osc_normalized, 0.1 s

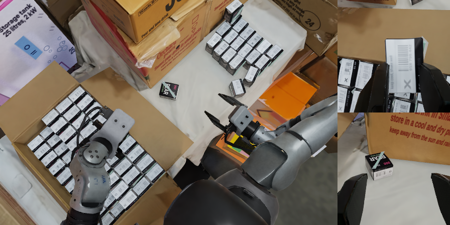R 155 -228 124, 97 -3 -22, -2 -100 8, 57. L 308 -14 194, 17 -56 -81, -98 -3 -18, 24. Camera 155 -19 854, 12 -15 -98, -78 -63 0

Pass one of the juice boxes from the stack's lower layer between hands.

[-0.096, -0.139, -0.025, 0.014, 0.045, -0.025, -0.41, 0.006, 0.094, -0.009, 0.021, 0.036, -0.038, 0.55]
